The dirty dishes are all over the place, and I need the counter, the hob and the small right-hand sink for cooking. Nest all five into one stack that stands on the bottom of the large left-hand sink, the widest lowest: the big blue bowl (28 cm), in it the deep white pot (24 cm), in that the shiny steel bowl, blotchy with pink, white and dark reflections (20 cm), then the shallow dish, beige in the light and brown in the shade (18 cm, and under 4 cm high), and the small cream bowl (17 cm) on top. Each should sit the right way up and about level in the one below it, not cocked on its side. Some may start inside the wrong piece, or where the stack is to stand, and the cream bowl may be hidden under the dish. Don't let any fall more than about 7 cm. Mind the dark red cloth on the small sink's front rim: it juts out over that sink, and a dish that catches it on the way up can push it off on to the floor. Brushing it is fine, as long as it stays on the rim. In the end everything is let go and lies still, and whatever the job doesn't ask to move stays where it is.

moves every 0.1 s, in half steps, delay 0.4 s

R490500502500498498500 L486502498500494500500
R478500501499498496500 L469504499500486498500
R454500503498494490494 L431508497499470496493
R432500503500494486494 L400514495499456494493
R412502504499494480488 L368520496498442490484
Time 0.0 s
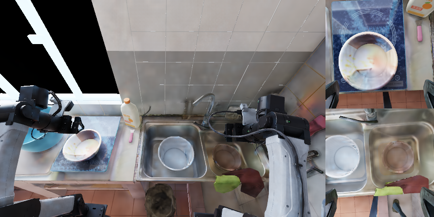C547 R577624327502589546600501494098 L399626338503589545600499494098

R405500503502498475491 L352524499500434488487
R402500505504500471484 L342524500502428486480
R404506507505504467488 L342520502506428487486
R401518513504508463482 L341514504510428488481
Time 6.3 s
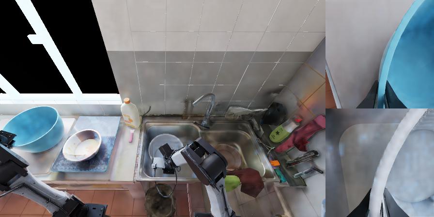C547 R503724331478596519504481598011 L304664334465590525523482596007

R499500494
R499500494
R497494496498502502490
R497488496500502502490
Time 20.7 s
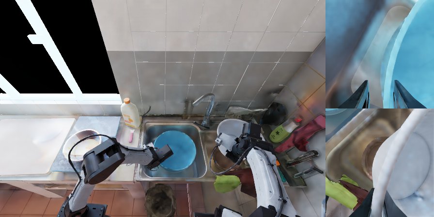C547 R582664328507592539562465571009 L487715340497590543587480546029

R392490456493534491492 L454356479498502498500
R412486455492536487492 L424364477494502499500
R430484464493538481492 L397372475492504499500
R444490476494536477492 L364388474488506502506
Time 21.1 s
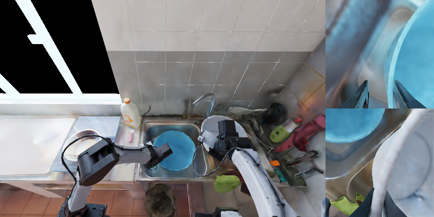C547 R559662330502591542559465573009 L484707338496591542586482547030

R452496479495532470492 L354400470488508504506
R463504483495528468492 L349414467488512502505
R472510486496524464492 L349424465488514502500
R484516498500522462492 L347432465488516500500
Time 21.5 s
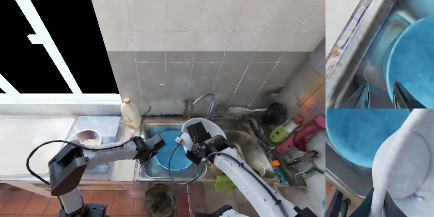C547 R532659326495592539562473574009 L475686337500591542584477549031

R491520507504520459492 L349438465488518498500
R499526518505520457492 L354448462487520496506
R500528528507520456492 L360456459489524496506
R504536540509522456492 L374464459489526496505
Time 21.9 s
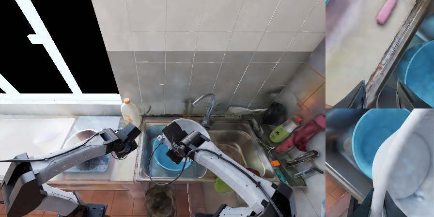C547 R512657325490593537565478573009 L451670337501592540582476552037

R507540545509522456492 L385470461491528493500
R516556548511524456492 L395474466493530491500
R525568547509524454492 L403470475498532488500
R544576536509524454492 L409462486506534485500
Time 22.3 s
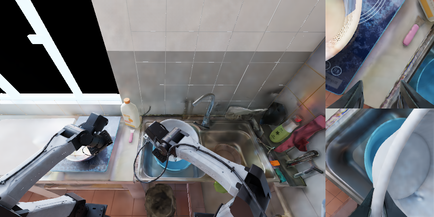C547 R496660328491593535566480572009 L421660335503593537580475555043

R556578524509522454492 L412462493510534484500
R571560511509518454492 L415474497508534485500
R580544504509516454492 L419480498510536486500
R588534496509512452492 L425486501512534486500
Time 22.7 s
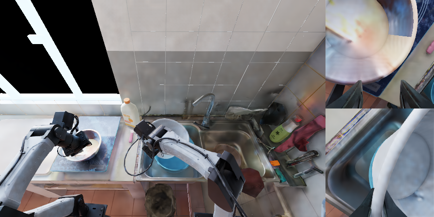C547 R486670336493594535570480569009 L398658331507595531579475557044

R594532492506512448492 L428488503512532488500
R597534489506512446492 L443504509512528488500
R601536486504512445492 L455516511513526490500
R601536484504512445492 L478528514513522492500
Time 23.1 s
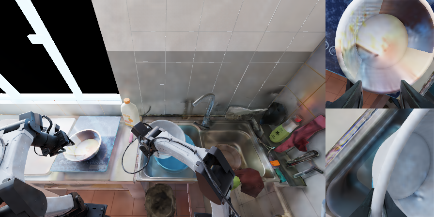C547 R483674339492593536572481566009 L381657330514594530579471554044

R599536485504512445492 L489530520514518496500
R597534485502510447492 L499522522516514500500
R589524488503510453492 L505522519514512500500
R580512492503508457492 L507514517512510498500
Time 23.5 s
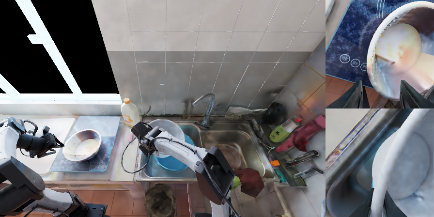C547 R483674339491592537573480566009 L369661330522593528580466549044

R572500495504506463492 L504506516512508498500
R562494498505506467492 L506500515512508498500
R552494498506504471492 L508498513510506498500
R546494497502504475492 L508498511510506498500
